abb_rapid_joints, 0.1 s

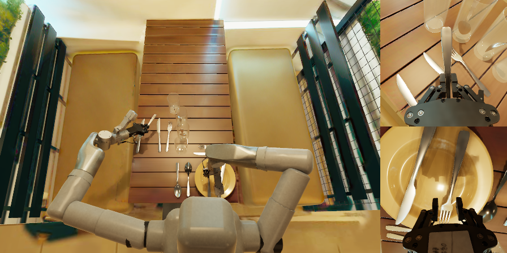R joints 114 24 -124 -112 8 -27 60, 269 -64 92, -15 -3 -99, -25 97 1, 28. L joints -88 74 107 -87 -80 15 -34, 514 302 137, 56 -60 -56, -64 -75 17, 9. Camera 68 54 1231, 39 0 -92, 4 -100 1
T_ROB_R: MoveAbsJ [113.5,23.6,-123.9,-112.1,8.0,-26.5,60.2], vmax, fine, tool0;
T_ROB_R: g_MoveTo 28.0;
T_ROB_L: MoveAbsJ [-87.5,74.5,107.0,-86.9,-80.2,15.4,-33.6], vmax, fine, tool0;
T_ROB_L: g_MoveTo 8.6;

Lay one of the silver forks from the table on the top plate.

T_ROB_R: MoveAbsJ [112.8,23.9,-124.5,-109.2,0.4,-36.4,56.7], vmax, fine, tool0;
T_ROB_R: g_MoveTo 28.4;
T_ROB_L: MoveAbsJ [-88.9,77.0,107.5,-89.2,-73.0,12.4,-41.3], vmax, fine, tool0;
T_ROB_L: g_MoveTo 0.0;
